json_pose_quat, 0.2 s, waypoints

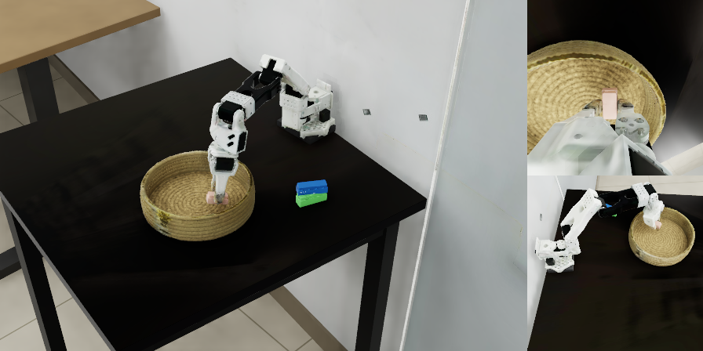R 303 91 44, 28 8 -96, 50 84 22, 17. Camera 909 871 854, -53 -58 -61, -74 68 0
{"arm": {"position": [0.303, 0.091, 0.044], "rotation": [0.126, 0.274, 0.950, 0.079], "gripper": 0.017}}

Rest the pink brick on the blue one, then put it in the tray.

{"arm": {"position": [0.309, 0.088, 0.044], "rotation": [0.123, 0.275, 0.951, 0.076], "gripper": 0.000}}
